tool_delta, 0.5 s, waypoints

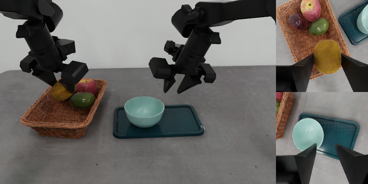R 101 338 644, -31 92 23, 92 23 31, 41. L -209 319 624, 15 95 28, 89 0 -46, 50. Camera 458, 0 47 88, 100 0 0

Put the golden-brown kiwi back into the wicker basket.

R504492505500500500501 L488481497500500499487
